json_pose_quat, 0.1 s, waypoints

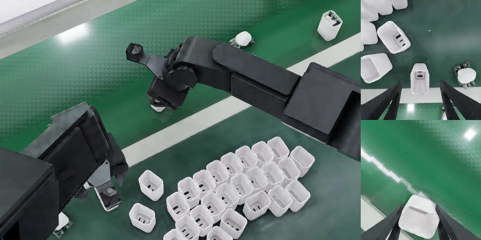R 592 9 36, 31 27 -91, 64 -77 -1, 46. L 448 200 78, -26 1 -97, 1 100 0, 56. Camera 121 226 915, 40 -23 -89, -49 -87 0
{"right": {"position": [0.592, 0.009, 0.036], "rotation": [0.078, -0.920, -0.332, -0.195], "gripper": 0.046}, "left": {"position": [0.448, 0.200, 0.078], "rotation": [0.132, -0.006, -0.991, -0.003], "gripper": 0.056}}

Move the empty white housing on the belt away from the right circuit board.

{"right": {"position": [0.591, 0.019, 0.039], "rotation": [0.078, -0.917, -0.338, -0.197], "gripper": 0.032}, "left": {"rotation": [0.135, -0.004, -0.991, 0.001], "gripper": 0.057}}
